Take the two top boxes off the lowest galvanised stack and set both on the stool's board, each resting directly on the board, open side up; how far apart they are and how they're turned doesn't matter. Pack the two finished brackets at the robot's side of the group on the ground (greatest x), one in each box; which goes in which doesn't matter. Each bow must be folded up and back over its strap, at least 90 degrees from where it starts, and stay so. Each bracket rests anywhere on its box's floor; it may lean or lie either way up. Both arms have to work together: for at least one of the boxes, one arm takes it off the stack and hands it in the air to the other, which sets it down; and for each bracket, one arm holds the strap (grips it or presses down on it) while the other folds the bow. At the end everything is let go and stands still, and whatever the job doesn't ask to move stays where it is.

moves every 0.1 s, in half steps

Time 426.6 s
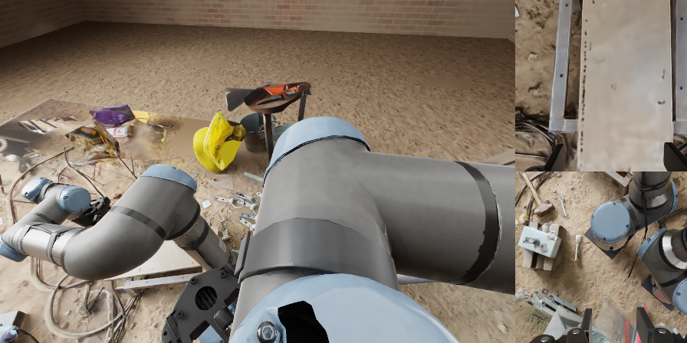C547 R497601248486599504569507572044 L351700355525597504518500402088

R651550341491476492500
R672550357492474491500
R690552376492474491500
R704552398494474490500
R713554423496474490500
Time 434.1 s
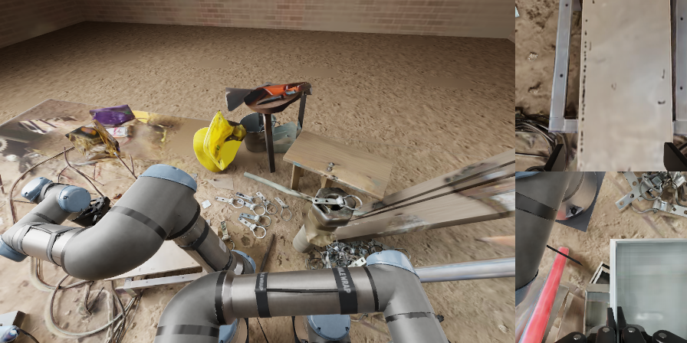C547 R586677250499600500591501541004 L351700355525597504518500402088

R529392643500464500496
R523418613500472500496
R526418619500470500496
R528416625500468500496
R536408639501466499496
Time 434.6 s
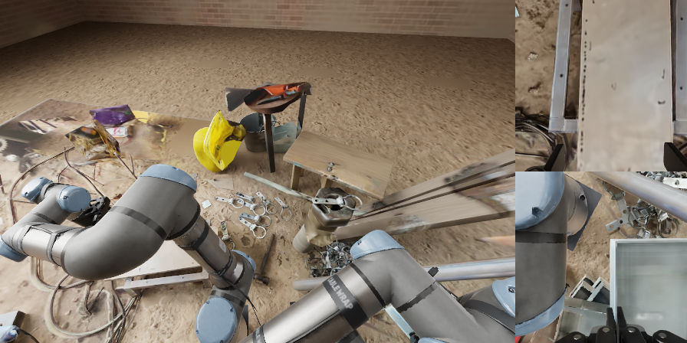C547 R590664269499600500583501555004 L351700355525597504518500402088

R540400652500462500496
R531422619500470500496
R531420622500470500496
R532416626500468500496
R537408641500466500496
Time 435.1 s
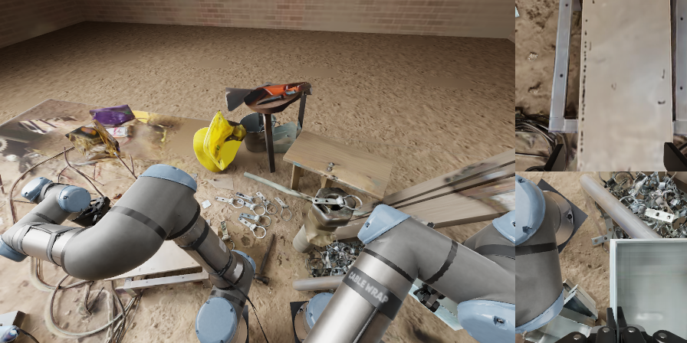C547 R596651288500600500573500569004 L351700355525597504518500402088

R540400652500462500496
R531422619500470500496
R528432609500474500496
R526438598500476500496
R519454572500482500496
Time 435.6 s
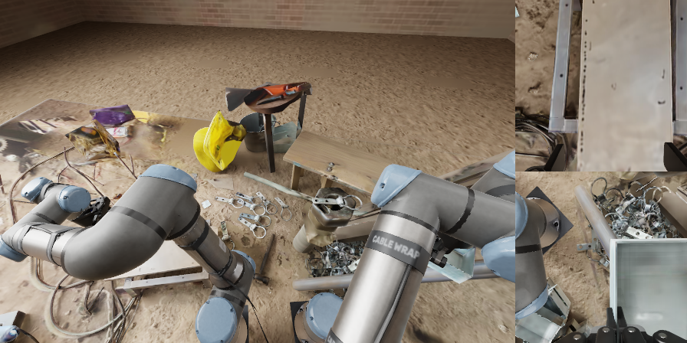C547 R601639307500600500561500579004 L351700355525597504518500402088

R514468549500488500496
R507482529500492500496
R505490514
R501494507
R501496504
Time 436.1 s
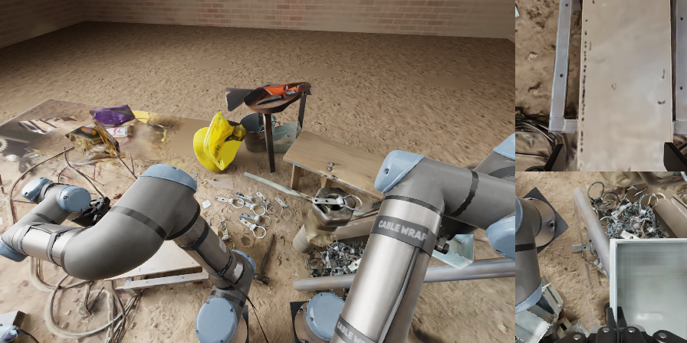C547 R602636311500600500558500582004 L351700355525597504518500402088

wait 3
R500500506500494500496
R499500514500486500496
R497500524500476500496
R497502535500464500496
R494502548501452499496
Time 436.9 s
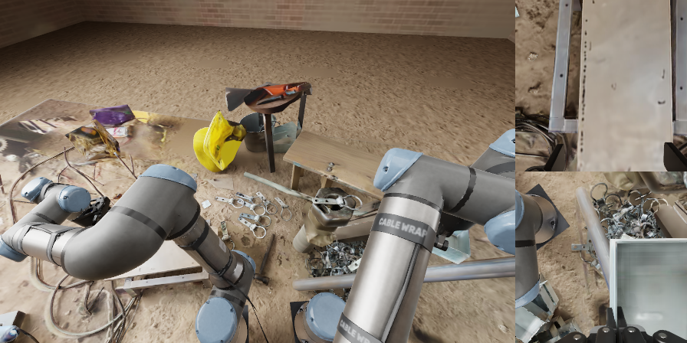C547 R602636314499600500550501587004 L351700355525597504518500402088

R491504559501442499496
R489504569501432499496
R484506578500422500496
R481506587500412500496
R473508593500404500496
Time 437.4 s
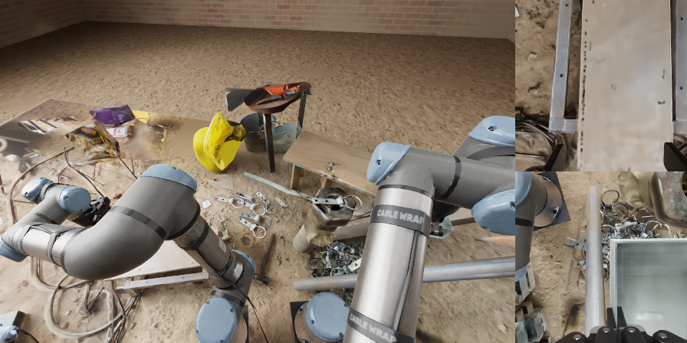C547 R600637323500600500520500598004 L351700355525597504518500402088

R469510600500398500496
R460510605500392500496
R453512609500386500496
R444512614500380500496
R437514615501376499496
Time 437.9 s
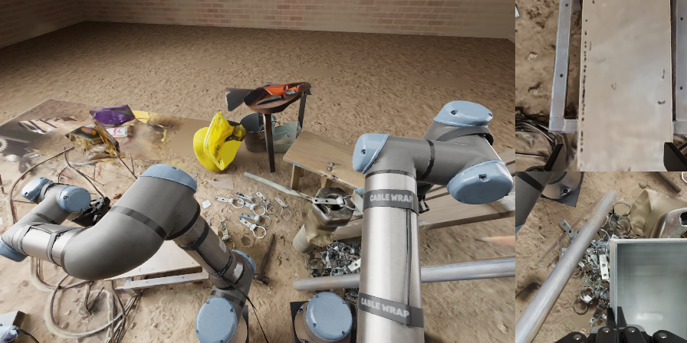C547 R594639340500600499459500591004 L351700355525597504518500402088

R428516618501372499496
R420516617501370499496
R411518614500368500496
R404518612500368500496
R398520608500368500496
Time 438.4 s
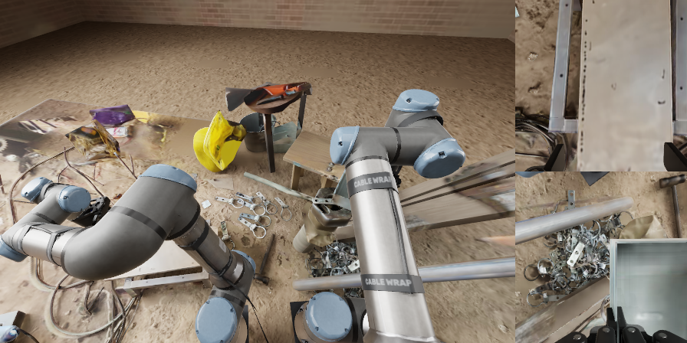C547 R582641357500600499411500545004 L351700355525597504518500402088

R391520603500368500496
R385522597500370500496
R380522591501372501496
R379522584501374501496
R378522577501378501496
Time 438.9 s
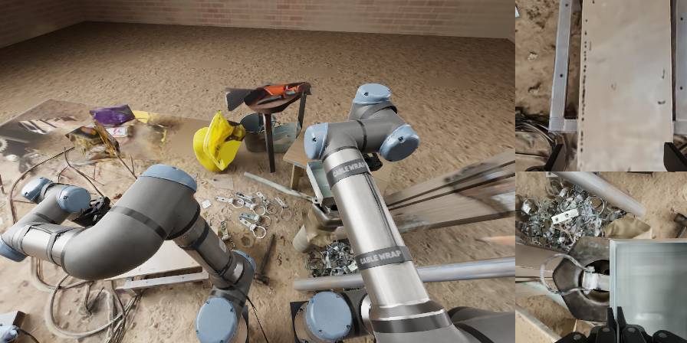C547 R565645372500600500402500479004 L351700355525597504518500402088

R377522570500382500496
R378522561500388500496
R381522553500394500496
R387520547500400500496
R393520539500408500496
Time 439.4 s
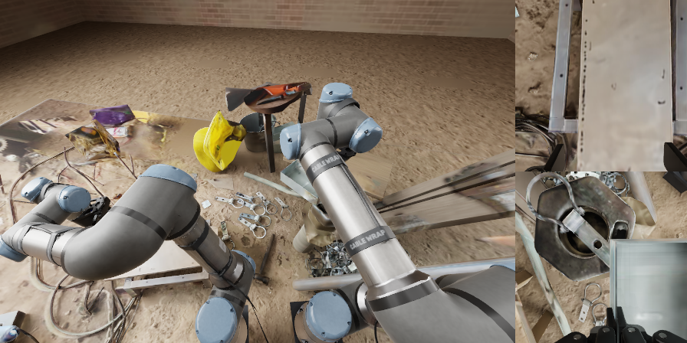C547 R547648381500600499430500429004 L351700355525597504518500402088

R402518534500416500496
R409516527501426501496
R421514522501434501496
R432512517501446501496
R447508513500456500496
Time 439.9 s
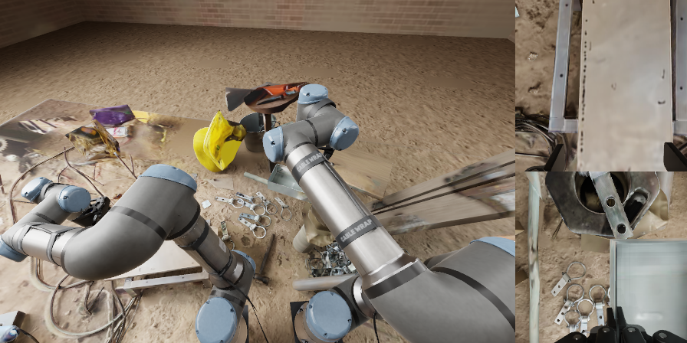C547 R534651385500600500461500408004 L351700355525597504518500402088

R463506509501470499496
R476504506501480499496
R487502504501490499496
R493500504
hold
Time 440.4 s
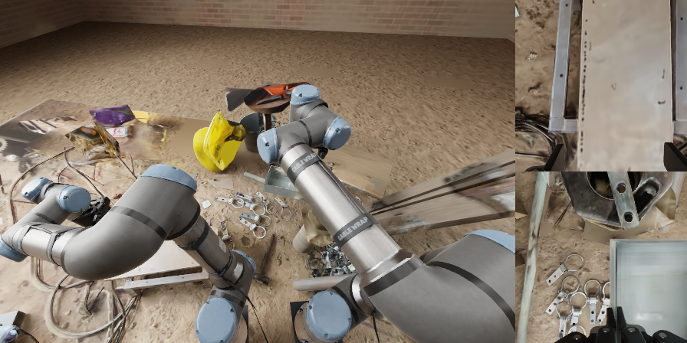C547 R530651386500600500471500404004 L351700355525597504518500402088

hold
L513494512
L551474548502504496500
L613446597505510493500
L694410648506518489500
L673420630505516490500
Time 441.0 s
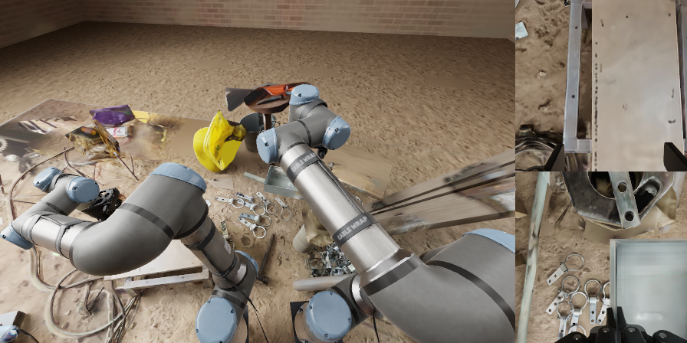C547 R530651386501600500471500404004 L362695365528596505514501401088

L739394651506522486500
L689420610505516488500
L765392623505522485500
L709416590505518488500
L792386593504524483500
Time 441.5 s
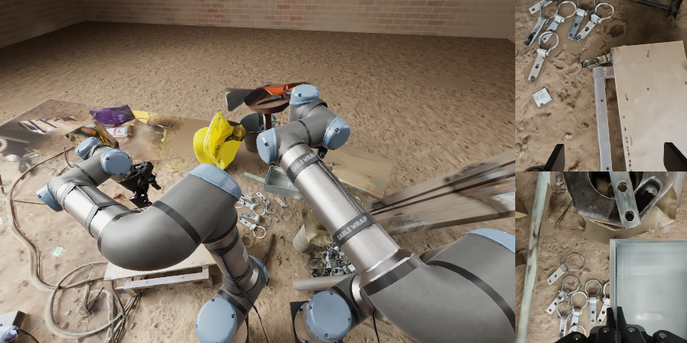C547 R530651386501600500471500404004 L396681384535594504504503400088

L732412564504518486500
L814386555501526480500
L746412532499520484500
L821388511498526480500
L746414500497520484500
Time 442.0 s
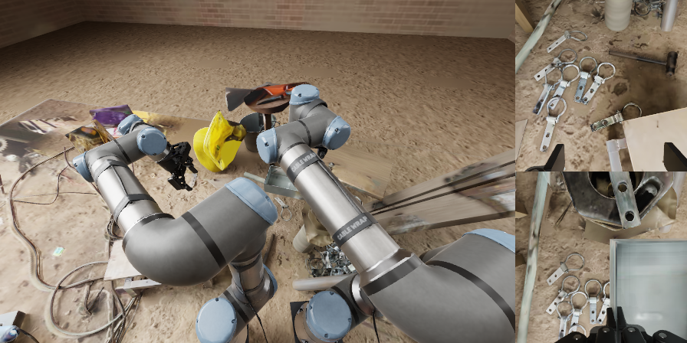C547 R530651386501600500471500404004 L437666392543590500493504400088

L808392469495524480500
L734416468497518484500
L779400434494522481500
L709424442496518487500
L739414413492520485500
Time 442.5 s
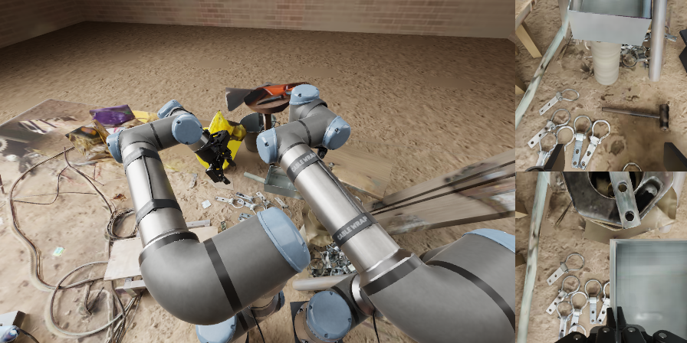C547 R530651386501600500471500404004 L476652386551586493482502402088

L740412390491522484500
L691432407492518488500
L673436402492516488500
L629452419495512491500
L588466443495508494500
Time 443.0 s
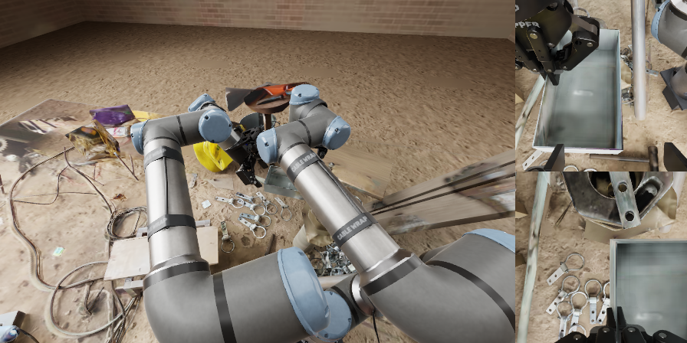C547 R530651386501600500471500404004 L504642373555582485473500404088

L555478462497506497500
L530488479
L515494490
L507496496
L503498497
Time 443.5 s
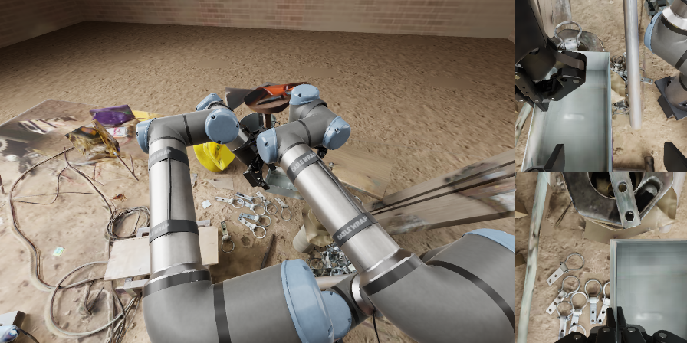C547 R530651386501600500471500404004 L509640369556581483471499404088

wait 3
L507520499
L519558497
L524578497
L521570497
L516550497
